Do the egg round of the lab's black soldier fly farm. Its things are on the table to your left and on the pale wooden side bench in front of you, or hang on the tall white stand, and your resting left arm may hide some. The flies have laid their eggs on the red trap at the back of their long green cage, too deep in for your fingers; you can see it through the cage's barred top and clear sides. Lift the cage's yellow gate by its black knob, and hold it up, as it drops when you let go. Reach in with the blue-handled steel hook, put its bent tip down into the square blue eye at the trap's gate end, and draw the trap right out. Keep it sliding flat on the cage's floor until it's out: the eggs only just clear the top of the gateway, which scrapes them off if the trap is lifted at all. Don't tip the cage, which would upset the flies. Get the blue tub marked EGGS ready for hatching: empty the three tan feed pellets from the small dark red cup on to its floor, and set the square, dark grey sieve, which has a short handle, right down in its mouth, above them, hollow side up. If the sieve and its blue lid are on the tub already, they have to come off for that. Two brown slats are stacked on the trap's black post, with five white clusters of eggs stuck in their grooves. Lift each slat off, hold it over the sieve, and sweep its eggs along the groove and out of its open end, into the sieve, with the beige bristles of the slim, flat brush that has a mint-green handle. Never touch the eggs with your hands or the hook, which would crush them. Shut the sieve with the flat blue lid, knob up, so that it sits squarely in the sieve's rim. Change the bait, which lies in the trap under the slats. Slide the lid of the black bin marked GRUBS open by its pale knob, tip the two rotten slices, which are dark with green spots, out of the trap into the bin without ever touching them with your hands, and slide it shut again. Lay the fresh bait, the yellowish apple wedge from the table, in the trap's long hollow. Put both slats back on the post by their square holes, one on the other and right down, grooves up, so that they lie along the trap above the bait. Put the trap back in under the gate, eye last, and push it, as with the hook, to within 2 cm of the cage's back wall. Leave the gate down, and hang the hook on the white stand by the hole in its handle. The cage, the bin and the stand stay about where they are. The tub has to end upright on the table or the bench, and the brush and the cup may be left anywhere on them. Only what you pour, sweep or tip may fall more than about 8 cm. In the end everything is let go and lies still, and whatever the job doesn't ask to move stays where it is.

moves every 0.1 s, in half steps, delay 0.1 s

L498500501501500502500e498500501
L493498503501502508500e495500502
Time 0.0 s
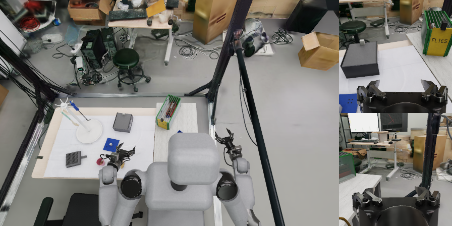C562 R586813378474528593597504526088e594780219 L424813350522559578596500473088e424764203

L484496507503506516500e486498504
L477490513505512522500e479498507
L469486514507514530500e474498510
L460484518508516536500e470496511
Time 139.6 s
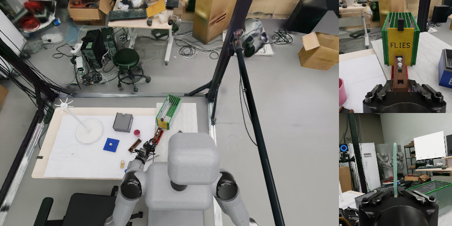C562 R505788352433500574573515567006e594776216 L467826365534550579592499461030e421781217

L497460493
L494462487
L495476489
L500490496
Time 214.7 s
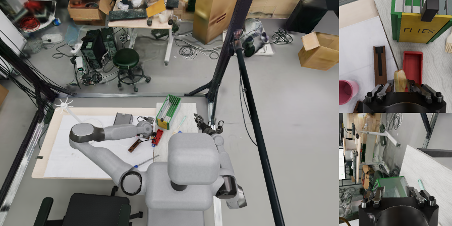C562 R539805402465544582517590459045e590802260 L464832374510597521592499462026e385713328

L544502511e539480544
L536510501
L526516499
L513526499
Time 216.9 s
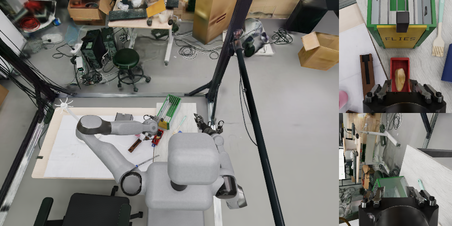C562 R539805402465544582517590459045e590802260 L472825375511597521591499460044e392706335

L501426506
L498462501
L501484502
hold
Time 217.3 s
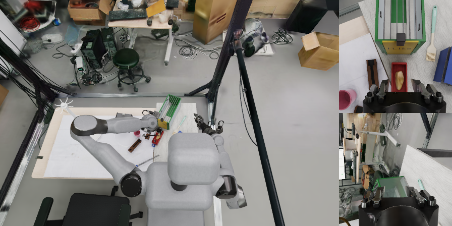C562 R539805402465544582517590459045e590802260 L472816376510597521591499460047e391698331

hold
L496498500e492502493
L483498506504498498500e484504483
L465498516508496499500e473506470
L447498519511496500500e462508456
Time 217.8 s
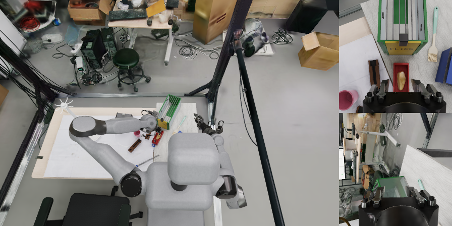C562 R539805402465544582517590459045e590802260 L468816377510596524592500460047e388699327

L434498523513494499500e455512444
L420498523514492498500e445518428
L412500518514492498500e442524416
L408504511514492498500e444532405
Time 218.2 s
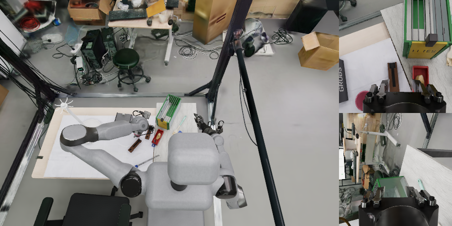C562 R539805402465544582517590459045e590802260 L453815383510593535593503464047e379703314

L407506503516492497500e445540393
L410510490516492497500e449550383
L418516480516494497500e457560377
L432522471515494495500e468568372
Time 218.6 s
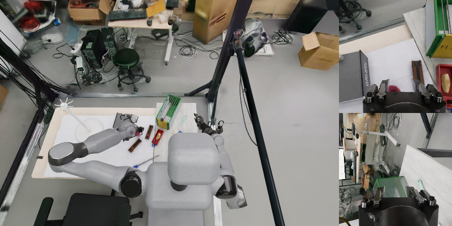C562 R539805402465544582517590459045e590802260 L435817383509588547595507469047e369713292

L446526463515494493500e481576370
L463528457514494492500e494584371
L479532454512496492500e507588376
L505532458513498490500e521596385
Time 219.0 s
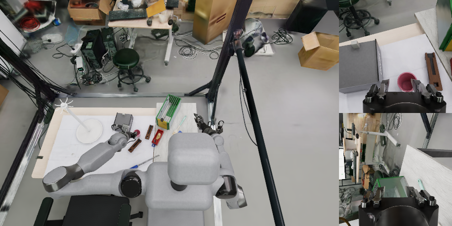C562 R539805402465544582517590459045e590802260 L425822376511582557596507472047e368729267

L520528462513498490500e532598391
L534526465513498490500e544598399
L548520470513500490500e552594411
L557514476512502488500e559588421
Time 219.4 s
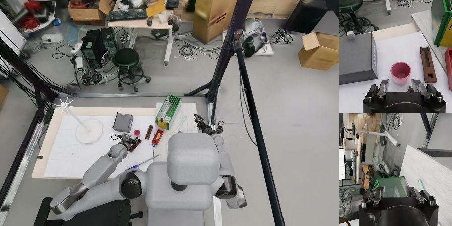C562 R539805402465544582517590459045e590802260 L430828369515575565596504473047e375747247

L561508484513502490500e562582433
L559504491511500491500e563576445
L560498492511500491500e559566456
L554494498509500491500e554554464
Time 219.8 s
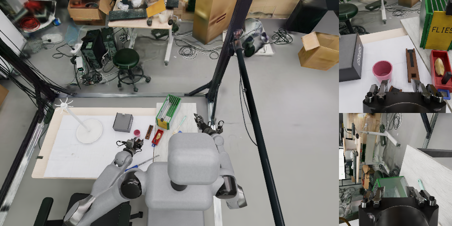C562 R539805402465544582517590459045e590802260 L441829367519568570596502472047e386762235

L548494498507500492500e546544475
L534492502506502495500e535532484
L523494503e520518491
L508494503e508508499
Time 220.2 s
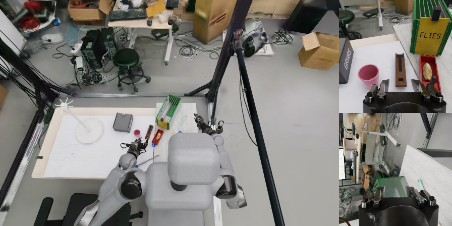C562 R539805402465544582517590459045e590802260 L448828366522565573596499472047e393769231

L503496501
hold
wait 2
L502508505
L504516509
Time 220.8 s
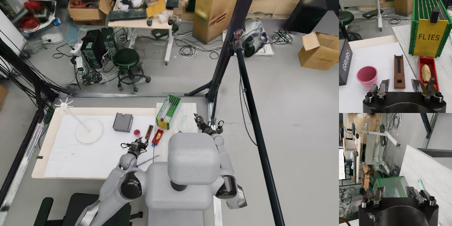C562 R539805402465544582517590459045e590802260 L448828367522565573596499471047e393770232

L506534517e477502537
L505546526e471504548
L504550524
L505544522
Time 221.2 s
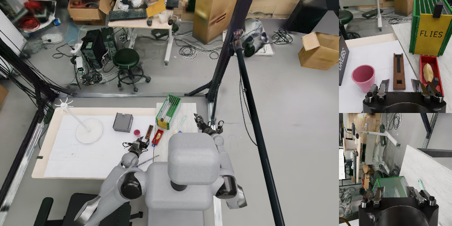C562 R539805402465544582517590459045e590802260 L450835371523565573596499471047e391771238

L503532521e487508534
L503524516e483500534
L500518511
L501514506
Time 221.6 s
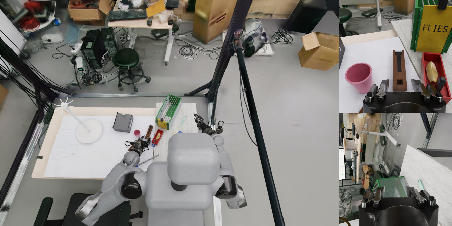C562 R539805402465544582517590459045e590802260 L451840374523565573596499471047e389773243

L498508505500500500471
L497502503500498500471e490494511
L499502503500498500479e491492509
L500502500501500502489
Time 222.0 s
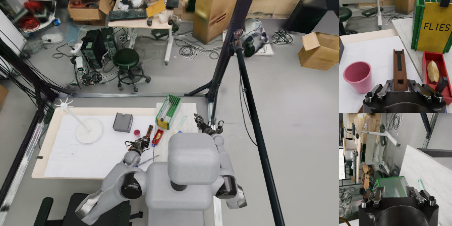C562 R539805402465544582517590459045e590802260 L451841375522565573596499472030e389773244

L500502500500502500489
L498502501500500500489
L496480500
L499458498
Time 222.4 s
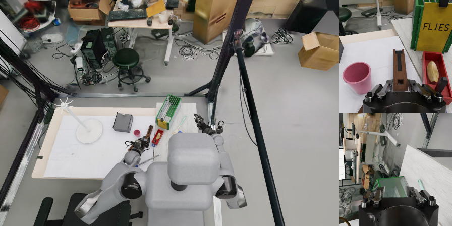C562 R539805402465544582517590459045e590802260 L450841374522565573596499472030e387771244

L507438477502508499490
L510432454502514499490e443404495
L512440435500516500490e438378493
L515444427501518502490
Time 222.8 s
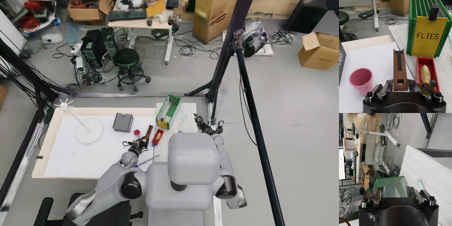C562 R539805402465544582517590459045e590802260 L451828367527564572594499466030e381759242

L514462439498514501490
L509474456498510501490
L506486480
L504494494
